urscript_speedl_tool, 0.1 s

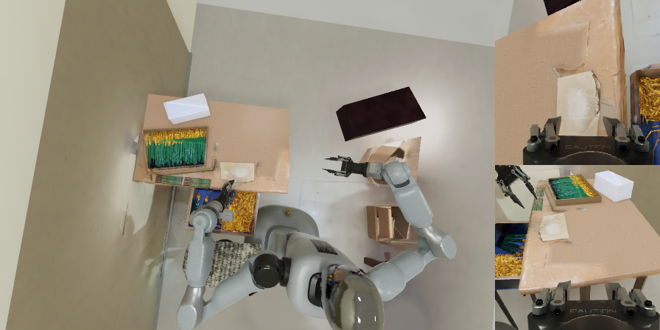R 375 1145 104, -79 59 18, 22 0 97, 48. L -71 1213 1, 34 81 48, -5 53 -85, 60. Camera 1321, 0 100 9, 100 0 0

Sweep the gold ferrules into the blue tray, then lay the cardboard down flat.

halt
